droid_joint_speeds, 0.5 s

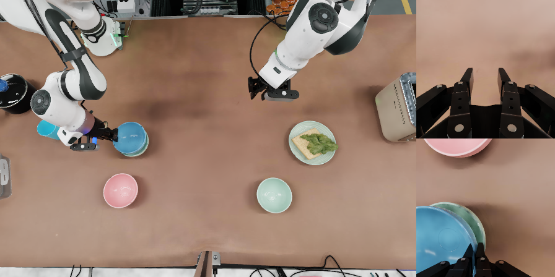R joints 0 16 12 -127 16 144 -1, 537 -370 96, -1 22 -98, 0 -98 -22, 6. L joints -18 -4 -17 -124 -15 127 -28, 445 187 289, 0 -23 -97, 2 -97 23, 36. Camera 854 31 1052, -32 -2 -95, -1 100 -2

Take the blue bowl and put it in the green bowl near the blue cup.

[0.00, 0.05, 0.00, 0.00, 0.00, 0.05, -0.01, 1.00, 0.00, 0.00, 0.00, 0.00, 0.00, 0.00, 0.00, 0.60]
